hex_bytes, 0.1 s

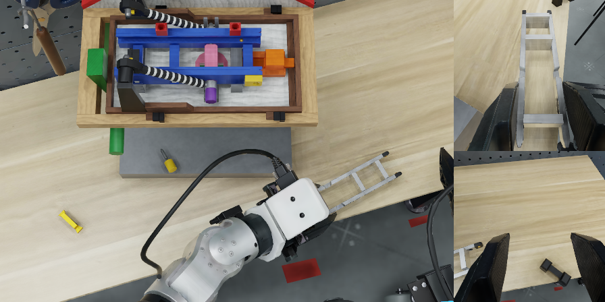R 281 691 186, -10 50 86, 99 -1 12, 52. L 117 753 139, 75 51 42, 48 2 -88, 35. Camera 791, 0 96 26, 100 0 0

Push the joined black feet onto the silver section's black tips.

7AF83982474380E8734A38068007FF800800800FFF
